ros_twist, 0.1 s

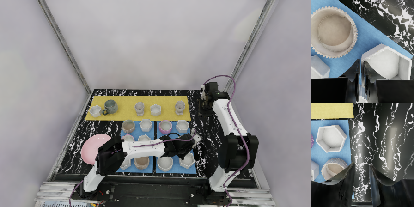R 388 -302 184, 45 0 -89, 2 -100 0, 24. L 208 -192 66, 37 -51 -78, -81 -59 1, 4. Camera -121 -54 885, 65 4 -76, 4 -100 -2

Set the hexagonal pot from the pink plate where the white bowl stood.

right_twist: {linear: {x: 0.000, y: 0.000, z: 0.000}, angular: {x: 0.00, y: 0.00, z: 0.00}}
right_gripper: {position: 0.024}
left_twist: {linear: {x: 0.003, y: -0.007, z: -0.017}, angular: {x: 0.00, y: -0.01, z: -0.03}}
left_gripper: {position: 0.000}
